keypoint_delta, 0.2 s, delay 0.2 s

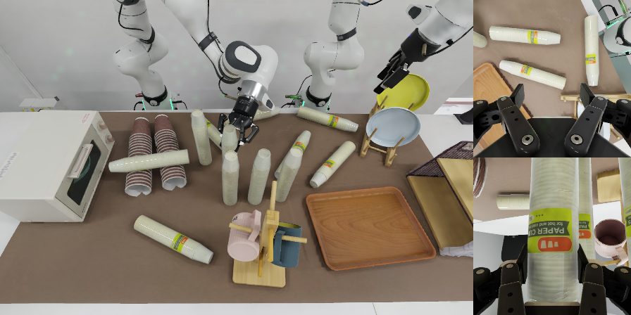R -11 592 478, -38 50 -78, 90 0 -44, 49. L 446 437 607, -23 97 13, 47 -1 88, 77. Camera 797, 2 81 59, 100 -2 0

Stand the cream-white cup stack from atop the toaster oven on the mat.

R498519504536494479464494514 L500499498498499495502499504
